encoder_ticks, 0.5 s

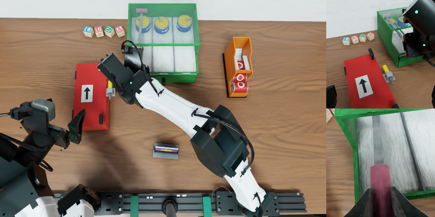R joints 50 132 109 -31 35 40, 446 117 123, 74 -3 -67, -3 -100 1, 19. L joints 38 38 35 -30 52 27, 247 279 260, 89 -29 -34, -30 -95 1, 94. Camera 72 39 785, 32 -2 -95, 0 -100 3
2617,3549,3287,1692,2445,2498,19,2475,2479,2451,1702,2644,2356,94

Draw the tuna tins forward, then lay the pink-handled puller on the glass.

2613,3536,3247,1714,2430,2506,0,2475,2479,2451,1702,2644,2356,94
